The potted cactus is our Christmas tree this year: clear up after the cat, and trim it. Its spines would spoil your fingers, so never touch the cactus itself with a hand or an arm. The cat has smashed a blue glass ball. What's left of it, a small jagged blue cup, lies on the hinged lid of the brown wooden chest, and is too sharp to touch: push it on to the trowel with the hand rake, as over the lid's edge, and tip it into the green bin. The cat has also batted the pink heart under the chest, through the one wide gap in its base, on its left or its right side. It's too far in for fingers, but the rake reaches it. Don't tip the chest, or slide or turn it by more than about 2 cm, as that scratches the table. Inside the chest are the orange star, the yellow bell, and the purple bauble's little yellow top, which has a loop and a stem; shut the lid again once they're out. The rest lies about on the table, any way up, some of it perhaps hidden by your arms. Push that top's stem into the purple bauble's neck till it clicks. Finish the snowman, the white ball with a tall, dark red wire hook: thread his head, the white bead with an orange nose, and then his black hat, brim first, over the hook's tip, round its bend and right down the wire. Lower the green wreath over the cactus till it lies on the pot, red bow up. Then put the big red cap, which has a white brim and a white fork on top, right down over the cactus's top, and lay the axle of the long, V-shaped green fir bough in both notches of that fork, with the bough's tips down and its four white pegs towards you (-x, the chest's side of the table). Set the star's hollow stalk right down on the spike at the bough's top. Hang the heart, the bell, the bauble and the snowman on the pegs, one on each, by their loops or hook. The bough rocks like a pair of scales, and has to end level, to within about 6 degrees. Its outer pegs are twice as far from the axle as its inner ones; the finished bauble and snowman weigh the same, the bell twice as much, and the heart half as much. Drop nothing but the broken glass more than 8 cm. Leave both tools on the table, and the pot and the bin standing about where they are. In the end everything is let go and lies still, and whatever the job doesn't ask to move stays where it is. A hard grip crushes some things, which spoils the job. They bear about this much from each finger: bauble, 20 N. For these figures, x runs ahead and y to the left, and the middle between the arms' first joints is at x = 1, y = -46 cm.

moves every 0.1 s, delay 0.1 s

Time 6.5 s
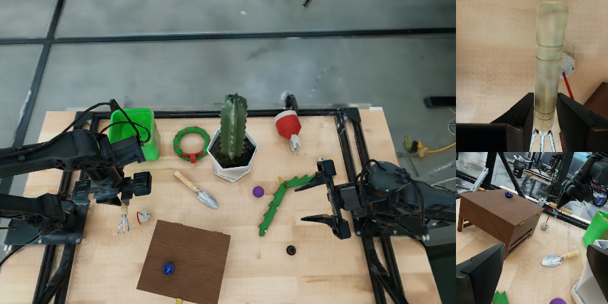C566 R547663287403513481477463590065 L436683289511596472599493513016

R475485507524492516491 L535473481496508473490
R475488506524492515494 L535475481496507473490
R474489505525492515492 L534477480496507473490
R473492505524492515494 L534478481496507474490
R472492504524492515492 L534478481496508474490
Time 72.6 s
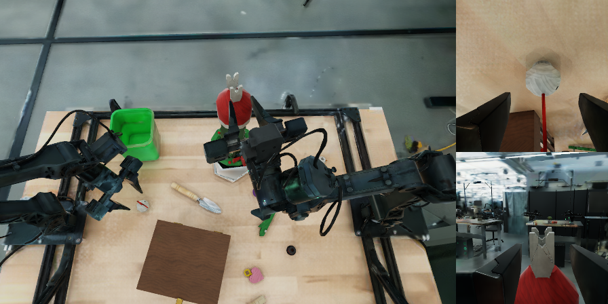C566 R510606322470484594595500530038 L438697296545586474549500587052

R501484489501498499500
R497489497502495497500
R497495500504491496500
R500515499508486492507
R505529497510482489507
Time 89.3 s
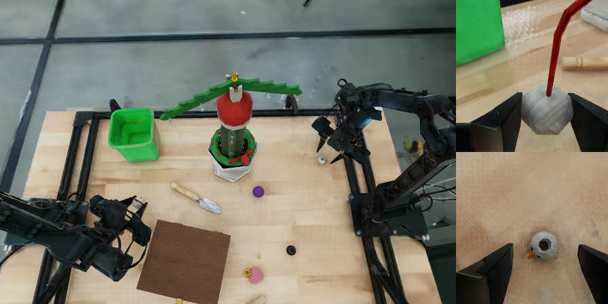C566 R584704335465587464428500569052 L442695296543549576586501450033

R495511496
R496509496
R498504497
hold
R500500500500500500462
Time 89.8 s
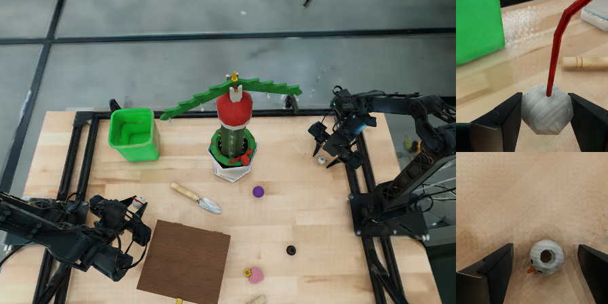C566 R583708334465587464428500570052 L442695296543549576586501450033

R500500500500500500462
R500499500500499500474
R500500500499500500489
R500500501500500500489
R500500501500500500489
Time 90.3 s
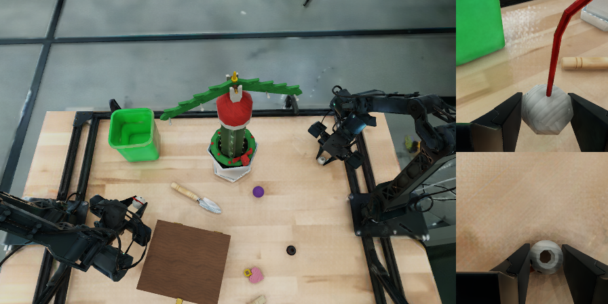C566 R583708333465586464428500570025 L442695296544549576586501450033

R500493499
R500487499
R500480500
R500477500
R500479499
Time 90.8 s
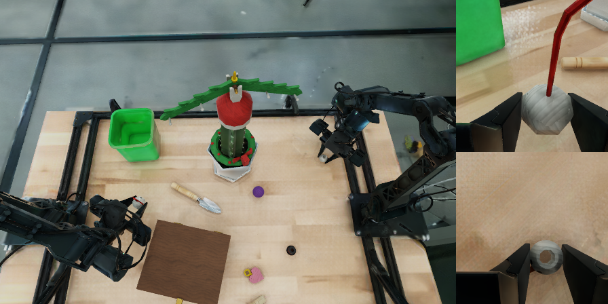C566 R583702333465586464428500570025 L442695296544549576586501450033

R500483500
R500491500
R500497500
hold
hold
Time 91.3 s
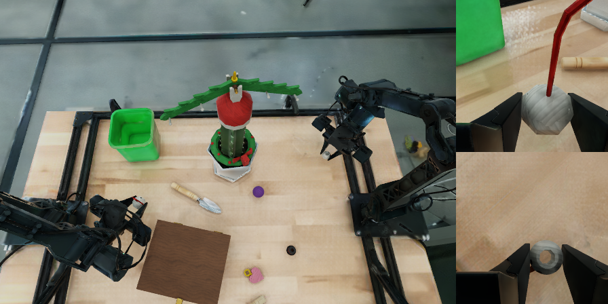C566 R583697333465586464428500570025 L442695296544549576586501450033

hold
R495487496502499501490 L500486495498500498490
R492475491503498501490 L501473490496499496490
R481465481506495502490 L508465481490498491490
R473461472508494502490 L516463473484497486490
R466461467511492503490 L526467468480497482490
R465463466512492504490 L531473468478497481490
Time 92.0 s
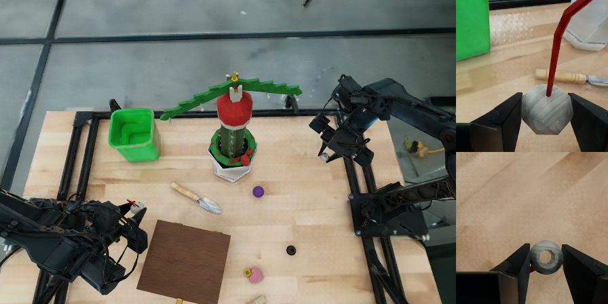C566 R575683325465588469423491563025 L447681288549553569586480454033

R463465464512492505490 L537477468478498479490
R463467463512492504490 L539479469478498479490
R463468462512492504490 L540480470478499479490
R462468463512492504490 L541480472478499479490
R461470462512492504490 L542480474478500479490
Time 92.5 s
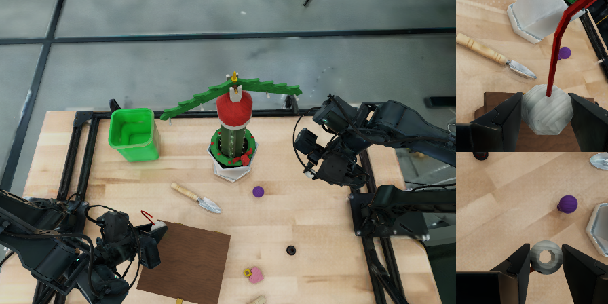C566 R556666306461591483416473548025 L467670273567553552572436472033

R460471462513492504490 L543479475478501479490
R459473463513492504490 L543478476479502479490
R459473463512491504490 L542478477480502478490
R458474464513491504490 L541476480480502478490
R457476464513492504490 L539477481480503478490
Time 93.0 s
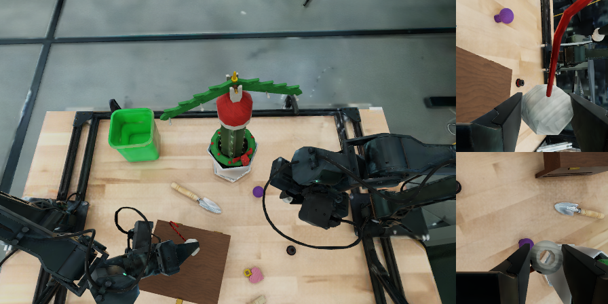C566 R537652286456590496413458527025 L489660262586538534541409498033

R456479464514492504490 L538475484480505477490
R454480466514492505490 L536476487481505477490
R456486470513492504490 L533477489482506476490
R458491475511493504490 L531479490483507476490
R468501487507495502490 L526485495485506477490
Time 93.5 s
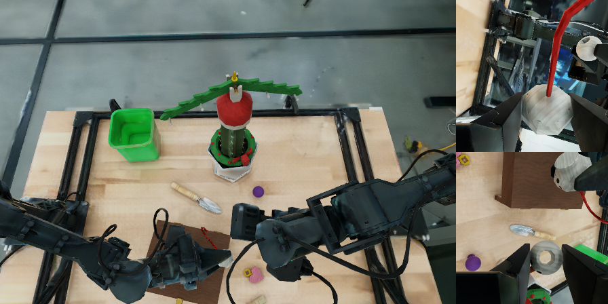C566 R515643268448585509415448503025 L508649255598508519503404527033

R477508497505498501490 L523490497486506479490
R488507501 L518500500490505485490
R496502500 L514506502494504490490
L507506503498501495490
L502502502
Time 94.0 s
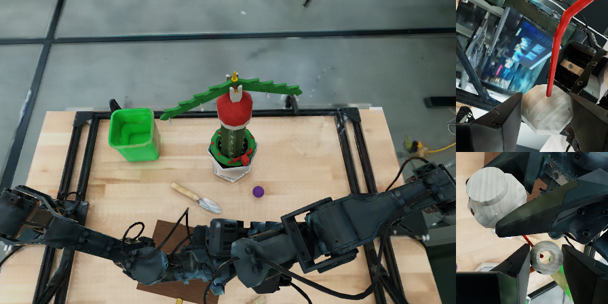C566 R507645266447584512415447497025 L518648256598483512480412543033

hold
hold
hold
hold
R500502501502499503490
R500506502505499506490
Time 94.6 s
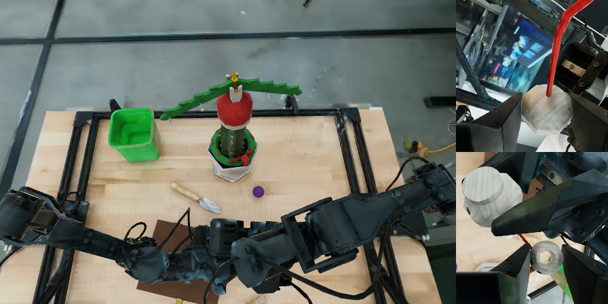C566 R507645266446583512416446497025 L518648255598482512479412543033

R500507503505499506490
R499505504503499504490
R499502502
hold
hold
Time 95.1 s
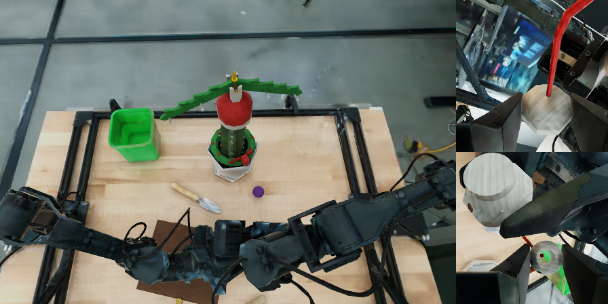C566 R507647267440579516420441493025 L518648255598482512479412543033

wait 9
R500502502
R499505503
R498505504
R497505504
R497506505
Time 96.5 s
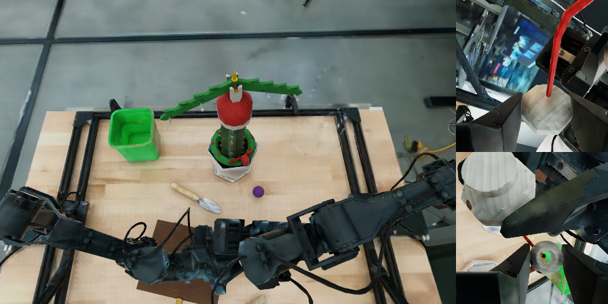C566 R506648268440579516420440493025 L518648255598482512479412543033

R496507505
R497505503
R499502501
hold
hold
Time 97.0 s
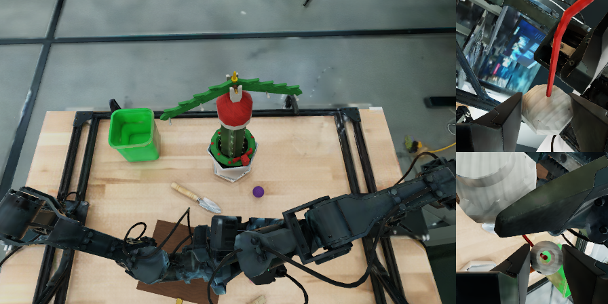C566 R505650270440579515420441493025 L518648256598482512479412543033

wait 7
R500499500500500499514
R501499500500500499506
R503496500500500500511
R504494499500500500505
R510486497
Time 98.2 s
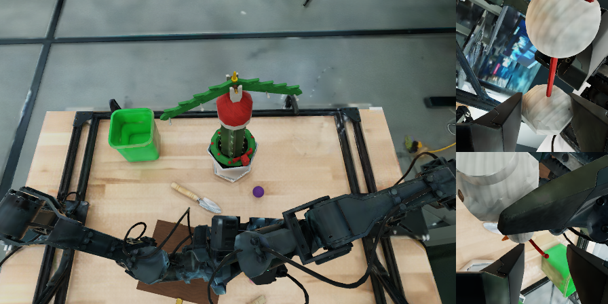C566 R506649270441579515419441492035 L518648256598482512479412543033

R514480496
R520475494 L500501500506501504490
R523471494499500500500 L501501499512501507490
R526482497494499498500 L501500499519501510490
R527493499489499497500 L500500500522501511490
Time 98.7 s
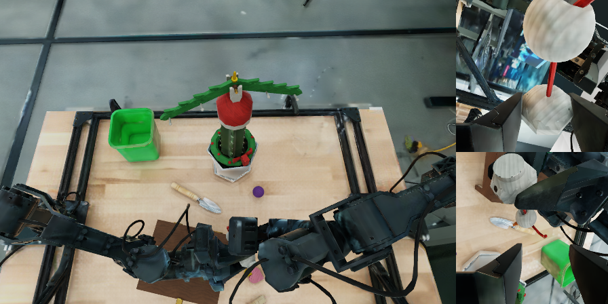C566 R514639268441579515419441493037 L518649255599488509486407534033

R532512501481498494500 L500499500523501512490
R535524503475497492500 L501500501524500512490
R535534504472496491500 L501500501524500513490
R534538505472496490500 L500500501524500513490
R532541506472497490500 L500500500523500512490
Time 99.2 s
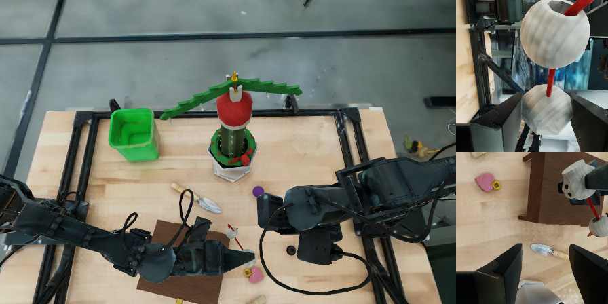C566 R530648270452586482412453510037 L518649256599508507509401495033

R530542505471497491500 L500501501523500512490
R528546504471497491500 L500499501522500512490
R528548504471497491500 L500498501522499512490
R527551503472497491500 L500500500518499509490
R525553502471497491500 L500499500513500507490
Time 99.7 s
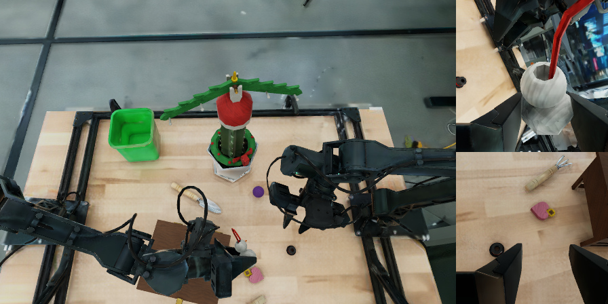C566 R546671273469573440405479524037 L518649256595527513530414459033

R521553497474498492500 L500501500507500504490
R517550493478499493500
R508538490486499495500
R502527490492500497500
R499513494497499499500
